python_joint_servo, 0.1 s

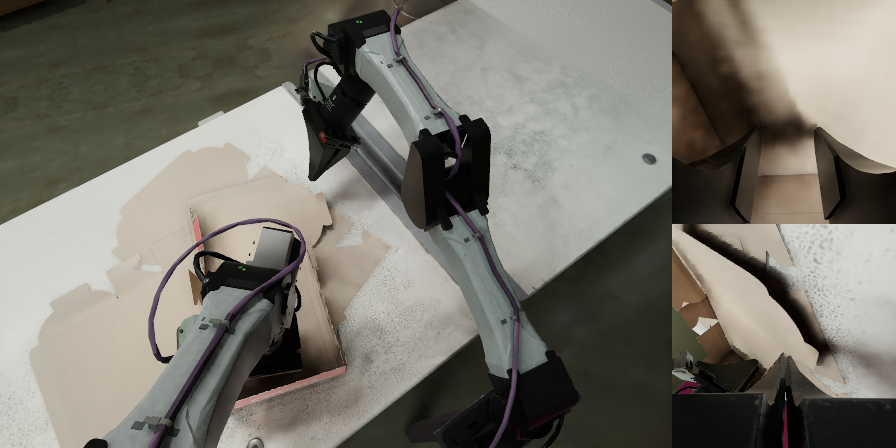R joints -9 163 161 -93 -40 0, 478 -198 62, 4 64 -77, -18 -75 -64, 0. L joints -42 113 74 -54 -9 -110, 256 -8 20, 7 15 -99, 93 -37 1, 43. Camera 99 -1 685, 39 -25 -89, -54 -84 0
right.servo_j([-0.161, 2.837, 2.806, -1.622, -0.693, 0.003])
right.gripper.move(0.000)
left.servo_j([-0.731, 1.971, 1.290, -0.944, -0.164, -1.928])
left.gripper.move(0.043)

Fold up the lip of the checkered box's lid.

right.servo_j([-0.167, 2.815, 2.648, -1.347, -0.726, 0.133])
left.servo_j([-0.726, 1.980, 1.280, -0.968, -0.163, -1.924])
